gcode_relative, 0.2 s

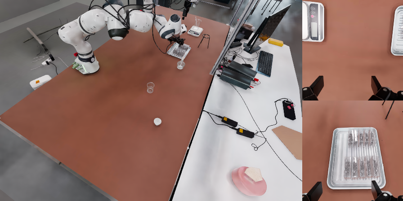R 562 43 141, 0 53 -85, 100 0 0, 89. L 484 467 211, 0 -1 -100, 2 -100 1, 89. Camera 860 -1152 860, -22 55 -81, 89 46 7

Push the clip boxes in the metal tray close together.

T1 G91 G1 X-0.4 Y-0.4 Z0.0 A0.0 B0.0 C0.0 S89.8
